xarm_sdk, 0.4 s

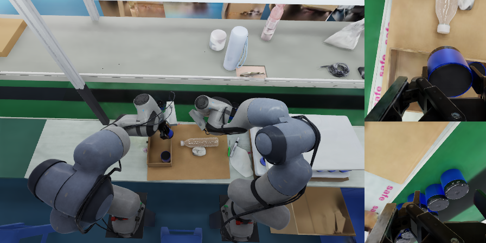R 546 -172 112, 34 -28 -90, 78 61 11, 77. L 378 104 188, 2 -25 -97, -98 -20 3, 60. Camera -101 7 1218, 47 1 -88, 3 -100 1
right.set_servo_cartesian([546.2, -171.7, 112.1, 173.3, 25.0, 125.1])
right.set_gripper_position(746)
left.set_servo_cartesian([378.0, 103.7, 187.7, 178.2, -14.2, -77.9])
left.set_gripper_position(577)

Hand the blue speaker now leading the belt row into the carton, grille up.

right.set_servo_cartesian([618.8, -174.6, 75.5, 180.6, 34.9, 126.5])
right.set_gripper_position(750)
left.set_servo_cartesian([367.6, 121.7, 153.1, 180.2, 11.2, -87.6])
left.set_gripper_position(183)
